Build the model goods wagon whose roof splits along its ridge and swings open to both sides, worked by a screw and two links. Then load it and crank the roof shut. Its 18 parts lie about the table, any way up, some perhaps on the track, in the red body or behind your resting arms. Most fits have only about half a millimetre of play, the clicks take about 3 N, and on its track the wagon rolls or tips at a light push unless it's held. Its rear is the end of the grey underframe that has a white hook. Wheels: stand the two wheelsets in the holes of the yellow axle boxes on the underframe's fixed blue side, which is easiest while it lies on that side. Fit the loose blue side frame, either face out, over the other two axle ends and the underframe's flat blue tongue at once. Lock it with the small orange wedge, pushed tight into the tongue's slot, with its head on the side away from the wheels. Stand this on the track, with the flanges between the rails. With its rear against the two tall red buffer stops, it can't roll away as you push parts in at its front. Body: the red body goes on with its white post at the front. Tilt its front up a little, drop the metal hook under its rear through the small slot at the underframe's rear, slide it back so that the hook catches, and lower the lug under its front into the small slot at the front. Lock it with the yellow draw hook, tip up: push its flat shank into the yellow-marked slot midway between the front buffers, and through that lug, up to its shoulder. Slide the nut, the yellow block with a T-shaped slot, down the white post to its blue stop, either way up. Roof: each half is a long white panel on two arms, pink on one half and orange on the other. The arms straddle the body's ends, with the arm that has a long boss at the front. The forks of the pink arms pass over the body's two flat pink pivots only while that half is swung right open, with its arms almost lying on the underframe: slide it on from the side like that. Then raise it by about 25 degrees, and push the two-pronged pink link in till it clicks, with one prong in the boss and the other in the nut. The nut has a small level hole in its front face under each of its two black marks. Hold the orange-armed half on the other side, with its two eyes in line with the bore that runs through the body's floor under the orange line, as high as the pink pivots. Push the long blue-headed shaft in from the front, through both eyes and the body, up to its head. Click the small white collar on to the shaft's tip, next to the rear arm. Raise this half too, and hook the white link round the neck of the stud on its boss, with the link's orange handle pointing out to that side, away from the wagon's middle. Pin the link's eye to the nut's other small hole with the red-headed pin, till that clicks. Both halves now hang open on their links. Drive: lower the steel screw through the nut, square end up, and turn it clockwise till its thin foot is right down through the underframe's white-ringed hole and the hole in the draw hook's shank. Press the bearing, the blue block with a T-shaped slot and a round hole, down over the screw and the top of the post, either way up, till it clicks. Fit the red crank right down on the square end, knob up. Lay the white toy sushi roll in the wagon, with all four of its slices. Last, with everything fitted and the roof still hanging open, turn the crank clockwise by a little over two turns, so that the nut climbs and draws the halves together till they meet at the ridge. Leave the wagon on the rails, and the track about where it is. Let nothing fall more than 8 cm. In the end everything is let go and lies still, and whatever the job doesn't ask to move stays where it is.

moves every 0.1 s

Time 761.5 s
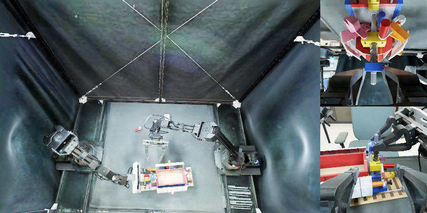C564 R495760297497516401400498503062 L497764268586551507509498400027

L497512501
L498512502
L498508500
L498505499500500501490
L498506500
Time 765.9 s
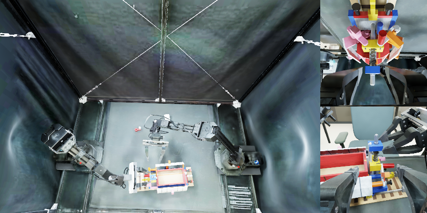C564 R495760297497516401400498503062 L491765268584554508511498401041

L472478500487496500500
L472483502482494501500
L475488507480491502500
L476491508479490502500
L477494511479490503500
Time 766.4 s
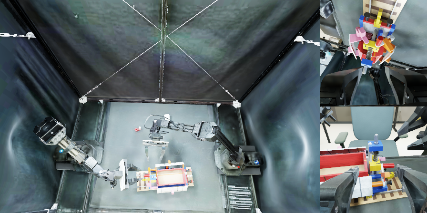C564 R495760297497516401400498503062 L479760272581559504524473407041

L477494513479490503500
L479497517479488503500
L480499521480486503500
L482500522481486503500
L483501524481485502500
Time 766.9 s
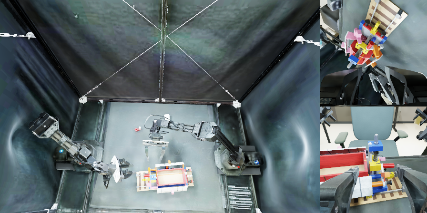C564 R495760297497516401400498503062 L469760280576564500542450424041

L485502525482484502500
L485503525482484502500
L487504525483484502500
L487505526483483502500
L489505526483482502500
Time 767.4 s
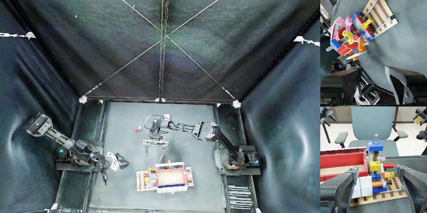C564 R495760297497516401400498503062 L463762292573568502560436452041

L489506526484482502500
L490507526484481501500
L491507525485481501500
L493507525486481501500
L494507525486481501500
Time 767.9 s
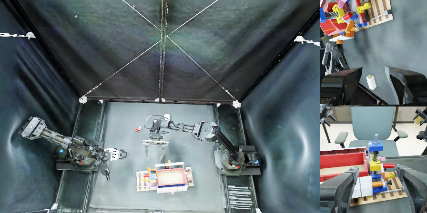C564 R495760297497516401400498503062 L459766302570571506571432482041

L494507526486480501500
L494507525486479501500
L496507524487479501500
L496508524487480502500
L497509525488480502500
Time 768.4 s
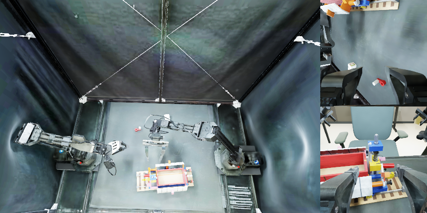C564 R495760297497516401400498503062 L455771315564576513573435521041

L497509525488479502500
L499508524488480501500
L500508524488479501500
L501508524488479501500
L502507523489480501500
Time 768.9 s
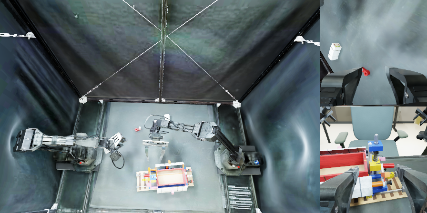C564 R495760297497516401400498503062 L452777325554582517565446553041

L505504524489479500500
L506503525489479499500
L507504525488479499500
L508504525488479499500
L508504525489479498500
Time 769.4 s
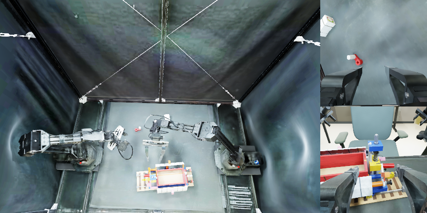C564 R495760297497516401400498503062 L451783335546587518546460579041

L509505525489479498500
L511505525489479497500
L511505526489479497500
L512505525489479497500
L513505526489479497500
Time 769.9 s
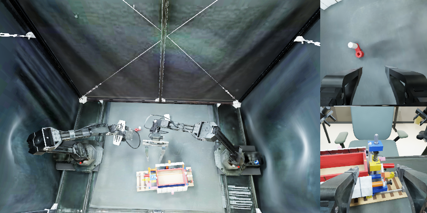C564 R495760297497516401400498503062 L452789344540591515518476595041

L513504523491482497500
L513502520493486497500
L512500518495488496500
L513500517495488496500
L514502519494486496500
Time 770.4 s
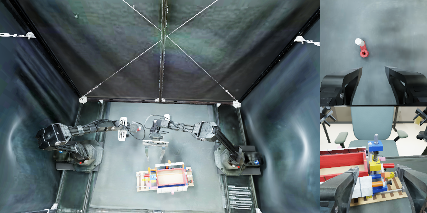C564 R495760297497516401400498503062 L455793349537592511498489599041

L516504520493485496500
L515502519494487495500
L515500517495489495500
L513500515496490496500
L513498514498492496500
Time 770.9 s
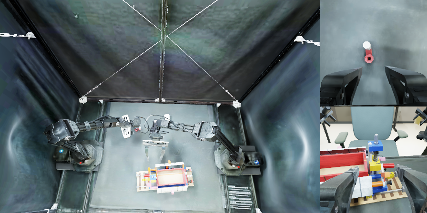C564 R495760297497516401400498503062 L458797353538592508481500598041

L511497513498493497500
L512496513499493496500
L510497513498493496500
L509495511500496497500
L507493510501497497500
